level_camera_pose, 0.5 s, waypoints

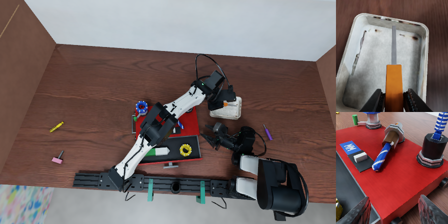R 185 830 249, -80 27 53, 55 -2 84, 45. L 281 842 394, 65 76 2, 2 1 -100, 14. Camera 931, 1 92 38, 100 -1 0
R546708312420527553555498584045 L570711348565576502502501400014

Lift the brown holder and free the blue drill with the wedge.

R546707312419527553554499584044 L571711349565576502502501400000
